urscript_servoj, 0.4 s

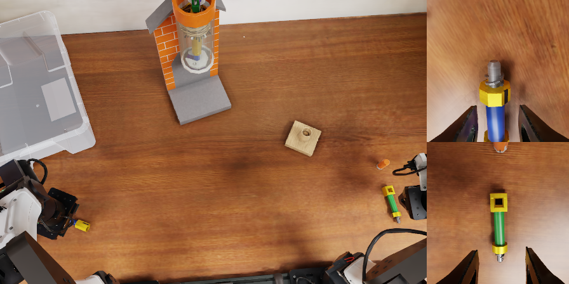R joints -58 78 50 -54 -13 -61, 165 -438 91, 26 1 -97, 6 -100 1, 35. L joints 32 85 42 -44 0 -33, 192 369 21, 2 1 -100, 91 -42 1, 32. Camera 23 29 893, 37 -3 -93, -8 -100 0
servoj([-1.0207, 1.3690, 0.8791, -0.9428, -0.2274, -1.0626]) # right
rq_move(165) # right
servoj([0.5556, 1.4842, 0.7332, -0.7726, 0.0023, -0.5708]) # left
rq_move(174) # left

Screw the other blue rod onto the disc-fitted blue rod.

rq_move(164) # right
servoj([0.5420, 1.4846, 0.7143, -0.7641, -0.0070, -0.5827]) # left
rq_move(175) # left
